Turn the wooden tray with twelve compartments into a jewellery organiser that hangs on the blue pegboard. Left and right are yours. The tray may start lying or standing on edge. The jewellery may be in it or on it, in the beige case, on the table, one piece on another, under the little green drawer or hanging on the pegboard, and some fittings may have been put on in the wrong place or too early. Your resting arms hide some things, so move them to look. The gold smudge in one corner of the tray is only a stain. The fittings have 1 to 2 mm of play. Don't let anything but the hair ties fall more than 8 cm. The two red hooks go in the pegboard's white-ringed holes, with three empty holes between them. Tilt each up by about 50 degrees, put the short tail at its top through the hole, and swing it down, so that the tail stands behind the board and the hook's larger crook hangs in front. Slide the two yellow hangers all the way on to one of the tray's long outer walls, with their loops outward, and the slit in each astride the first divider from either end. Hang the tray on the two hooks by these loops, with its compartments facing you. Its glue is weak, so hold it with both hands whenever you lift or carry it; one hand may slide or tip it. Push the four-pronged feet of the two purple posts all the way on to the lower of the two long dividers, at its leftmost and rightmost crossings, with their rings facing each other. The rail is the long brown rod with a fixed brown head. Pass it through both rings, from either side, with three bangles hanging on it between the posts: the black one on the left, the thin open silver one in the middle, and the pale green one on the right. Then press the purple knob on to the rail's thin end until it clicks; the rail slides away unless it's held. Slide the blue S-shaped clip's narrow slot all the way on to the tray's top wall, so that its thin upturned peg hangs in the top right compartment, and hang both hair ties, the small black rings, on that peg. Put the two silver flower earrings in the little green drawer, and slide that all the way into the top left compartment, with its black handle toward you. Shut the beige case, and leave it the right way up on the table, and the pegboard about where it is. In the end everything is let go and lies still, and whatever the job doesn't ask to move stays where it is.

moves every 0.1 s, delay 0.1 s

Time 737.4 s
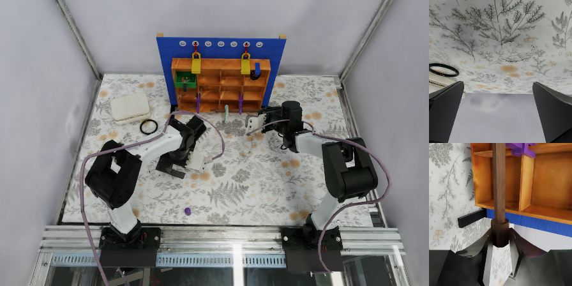C560 R553718412451546574500415552020 L457729363474595514473507404092

L480513484493499507500
L480513483493499507500
L480512483493500507500
L481510484493500506500
L482507485493500506500
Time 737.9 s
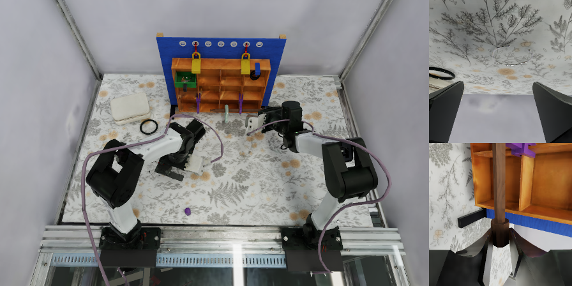C560 R553718412451546574500415552020 L456732362472595514473507404092

L483505485493500506500
L484504485493500506500
L484504484493500506500
L484504484493500506500
L484504484493500506500
L483504484493500506500
L483504484493499506500
L485503485493500506500
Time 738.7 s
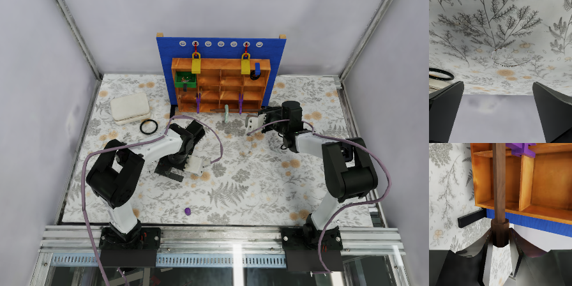C560 R553718412451546574500415552020 L455733362472595514473506404092

L488501488494500505500
L488502488494500505500
L488502488494500505500
L488502488494500505500
L488501487494500505500
L488501488494500504500
L488501488494500504500
L489501489495500504500
L489501489495500504500
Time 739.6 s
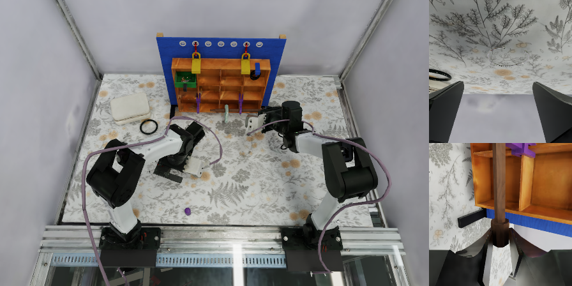C560 R553718412451546574500415552020 L454733361470595513473505404092

L490501489495500504500
L490501489495500504500
L490501490495500503500
L490501490495500503500
L490501490495500503500
L490500490495500503500
L488506491495500503500
L488510492495500503500
L489512494496500503500
L492513497
L495510500
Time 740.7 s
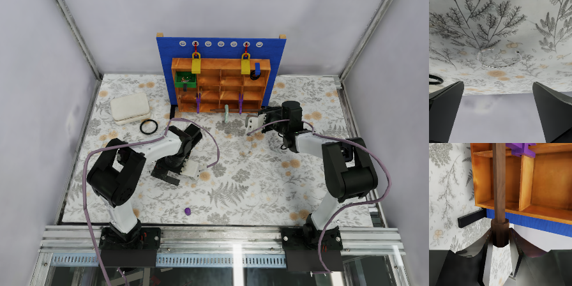C560 R553718412451546574500415552020 L451736359468594509473500404092

L495508501
L495508502
L494509501
L494510501
L496507500
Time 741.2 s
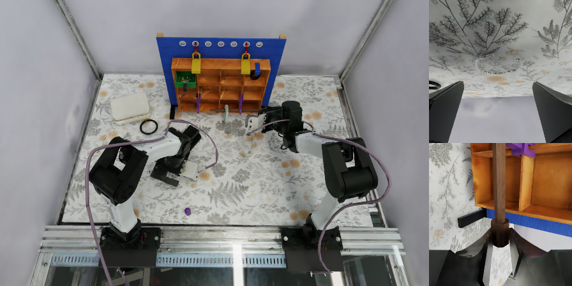C560 R553718412451546574500415552020 L450739359468594509474500404092

L497505501
L498502500
L497502500
L497502499
L497502499
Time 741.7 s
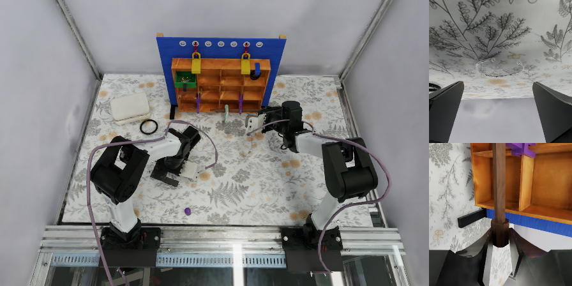C560 R553718412451546574500415552020 L450740360468594509473500404092

L497502498
L496501498
L496501498
L497501498
L496501498
L496501498
L496501498
L497501498
L497501499
L497501499
L497501499
L498501499
L498501499
L498501499
L498501499
L498501499
L498501499
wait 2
L498503500
L497505500
L497506501
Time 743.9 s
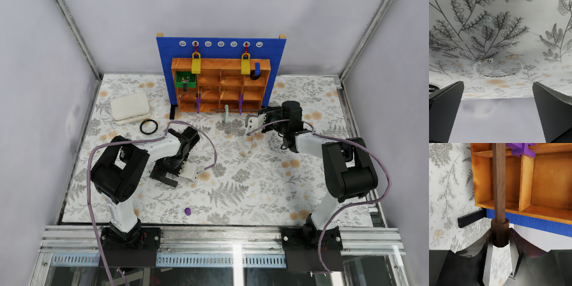C560 R553718412451546574500415552020 L449741360467594508473499404092

L497506502
L498506503
L499505502
L500503502
L501501502
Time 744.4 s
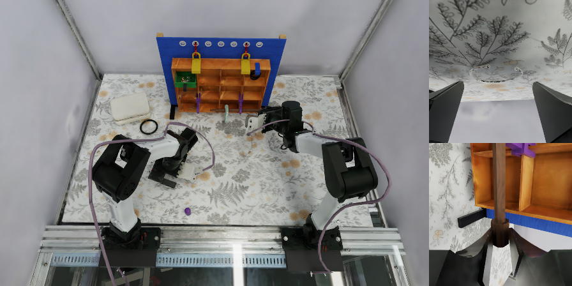C560 R553718412451546574500415552020 L447743360467594508473499404092

L501500502
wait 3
L501502500
L501505500
L501507500
L501508500
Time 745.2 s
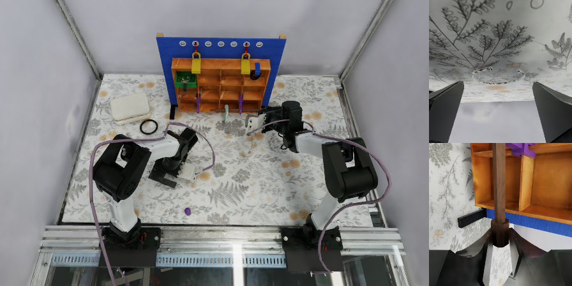C560 R553718412451546574500415552020 L448744360467594508473499404092

L501505500
L501503500
hold
hold
L501501499
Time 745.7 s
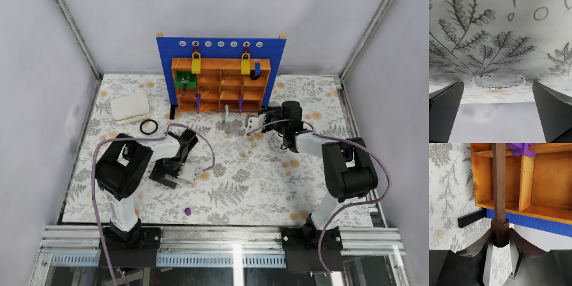C560 R553718412451546574500415552020 L447745360467594509473499404092

L501501499
L502501498
L502501498
L502501498
L501501498
L501501499
L501501499
L501501498
L502501499
L501501499
L501501499
L501501499
L501501498
L501501498
L501501499
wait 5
L501500499500500499462
L501501499500500499462
L501500498500500499473
L501500498500500499489
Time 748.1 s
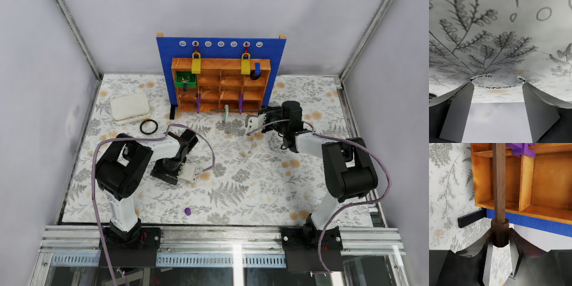C560 R553718412451546574500415552020 L447746361466594509473500404065

L501500498500500499489
L500500498500500499489
hold
hold
L501500498
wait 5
L501490499
L501481499
L501460497500499497490
L501440496501499496490
L501423491504500492490
L498417484506500489490
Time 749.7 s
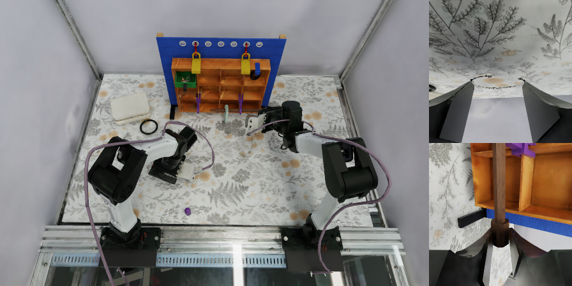C560 R553718412451546574500415552020 L448735360470595511473503404065

L492422469505501487490
L489428459504501485490
L496443464504502482490
L505454473506503479490
L516466488507505477490
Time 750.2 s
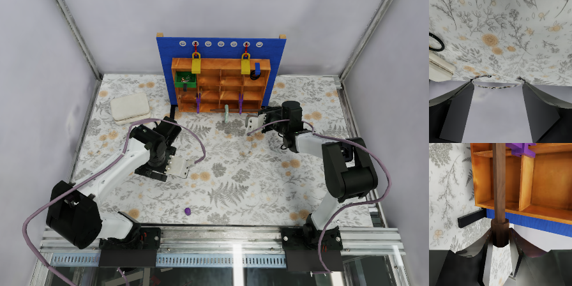C560 R553718412451546574500415552020 L446710349489597522475519405065

L524473499508506476490
L531473510511507475490
L537471518514508473490
L542466526517510472490
L544462531519510471490
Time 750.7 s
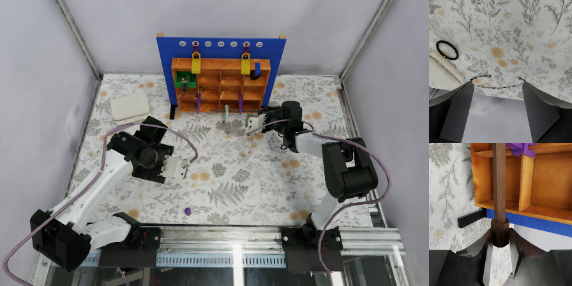C560 R553718412451546574500415552020 L453704349515595529477532408065

L545458534521511472490
L546453536522512472490
L546448537524513473490
L546444537525514473490
L545439537526515474490
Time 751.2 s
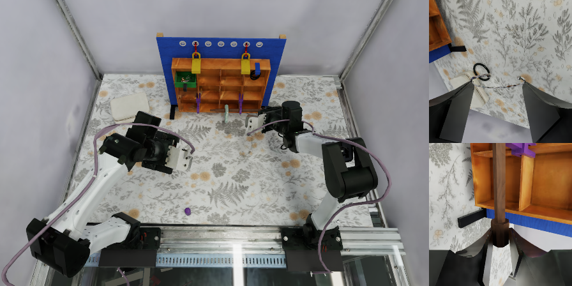C560 R553718412451546574500415552020 L465697358542581541479552417065

L544435536527516474490
L542433536528516475490
L542432536529517476490
L542434537530517477490
L541437538530518479490
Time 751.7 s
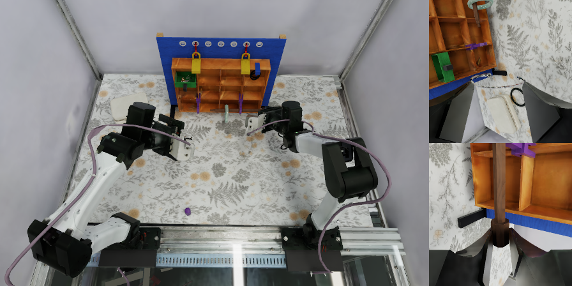C560 R553718412451546574500415552020 L476684369565558549483573434065

L539442539531518480490
L537447539531518482490
L536458540531518483490
L535467540532518484490
L526471530527515487490
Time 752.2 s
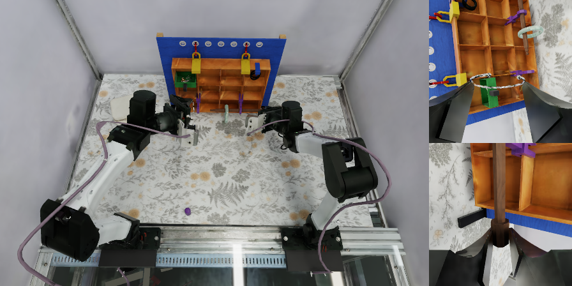C560 R553718412451546574500415552020 L488677384581533548489589457065

L522479527526513489490
L519482525526512490490
L520492527526511491490
L515492519520509493490
L511495515519507494490
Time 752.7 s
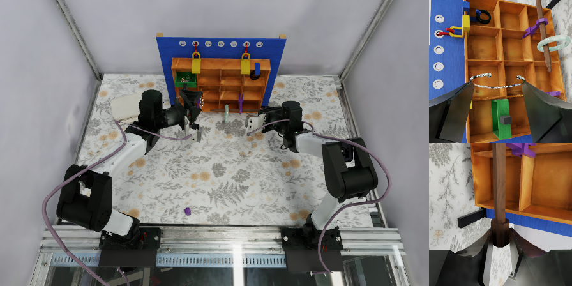C560 R553718412451546574500415552020 L494686395588520543492595471065

L509494512519507493490
L509505514519507493490
L507506511515505495490
L505508507514505495490
L504503504517505495490
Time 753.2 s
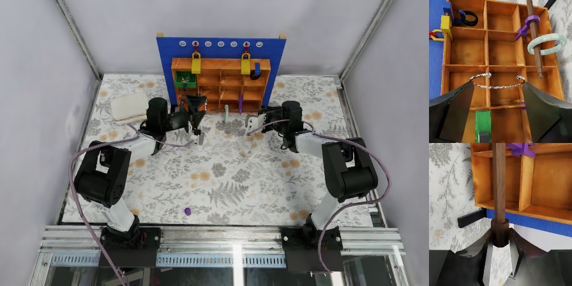C560 R553718412451546574500415552020 L496697399591514540494598479065

L504510504518505495490
L503509504514504496490
L501510500514504496490
L500506498517505495490
L499510497517505495490
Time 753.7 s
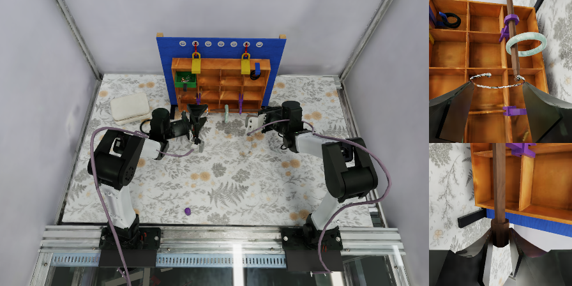C560 R553718412451546574500415552020 L497709400592509537495599487065

L499510497515504496490
L499503500515504496490
L500493504516504495490
L499493507515504496490
L500493508513503496490
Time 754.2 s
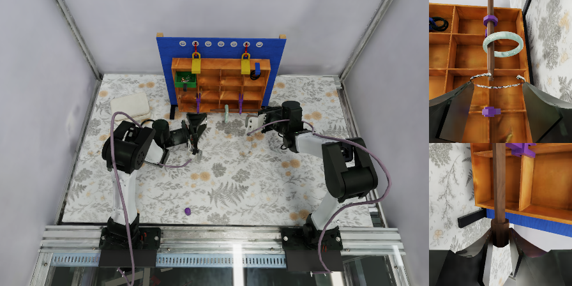C560 R553718412451546574500415552020 L496722399594507535496600491065

L501485508513503496490
L503477511513502496490
L503476513512502497490
L502476515510502497490
L501480516509501498490
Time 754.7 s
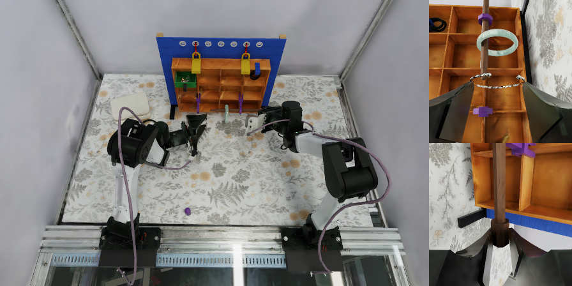C560 R553718412451546574500415552020 L496722401594503534498600496065

L501484515507501498490
L501486514506501498490
L502488511505501499490
L501488508505501499490
L501488507504501499490
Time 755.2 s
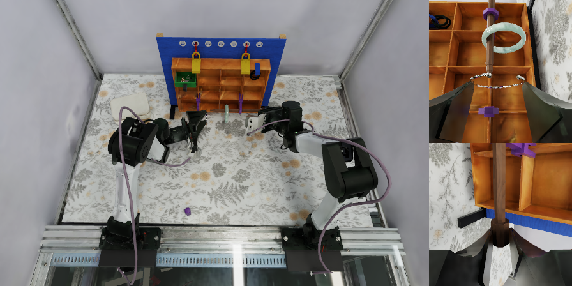C560 R553718412451546574500415552020 L496721404594502534499600498065

L501488506504501499490
L501488506504501499490
L501487507505501499490
L501487507505501499490
L501487507505501499490
L501487507505500499490
L501487507505500499490
L501487507505500499490
L501487507505500499490
L501487507505500499490
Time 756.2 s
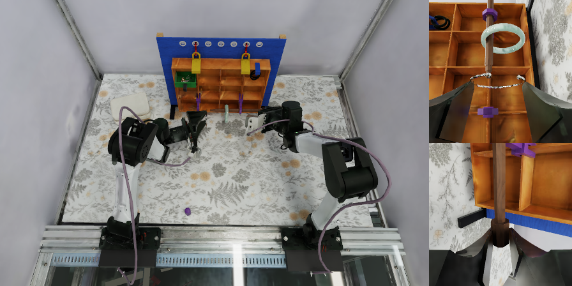C560 R553718412451546574500415552020 L496720404594502533498600499065

L500488506504500499490
L500491504503500499490
L499495502
L500496501
L500496501
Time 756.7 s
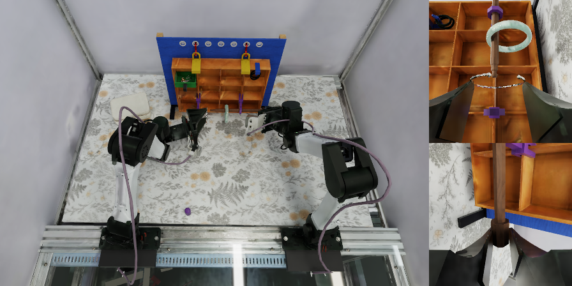C560 R553718412451546574500415552020 L496718405594500533499600501065

L500496501
L500496501
L500496501
L500496500
L500497500
L500497500
L499497500
L499498503
L499498506500499499490
L499499508
L499502509498498499490
L499505507497498499490
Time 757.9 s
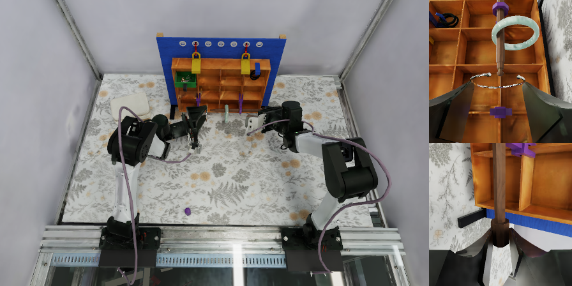C560 R553718412451546574500415552020 L496716407594499533500600504065

L502506505497498499490
L504506504496498499490
L507506503496498499490
L508505502496498499490
L509505502496498499490
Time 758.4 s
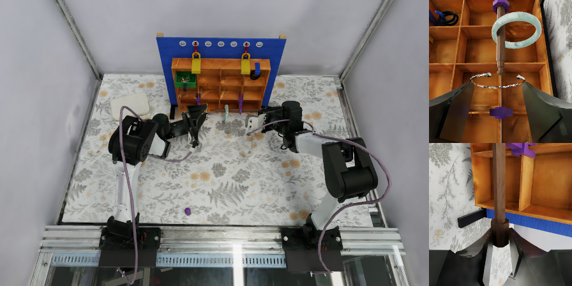C560 R553718412451546574500415552020 L496716409594498534500600505065

L512506501496499499490
L514507500496499500490
L513507500496499500490
L513507500495499500490
L513506501496499500490
